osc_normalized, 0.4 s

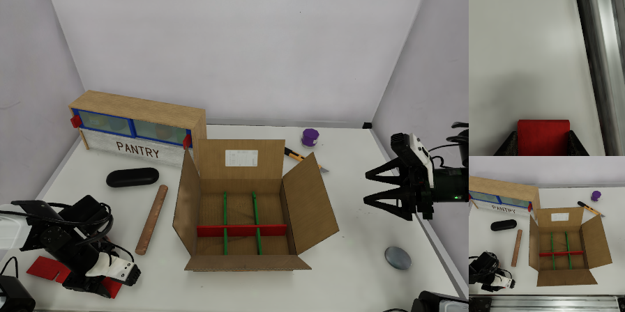R 188 -278 274, 31 85 -42, -94 34 0, 63. L 101 255 14, -8 -34 -94, -97 22 0, 43. Camera -183 -18 678, 74 0 -67, 2 -100 2

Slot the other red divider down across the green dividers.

[0.242, 0.177, 0.270, 0.031, 0.315, 0.064, -0.05, -0.031, 0.047, 0.313, 0.073, 0.055, 0.042, 0.31]
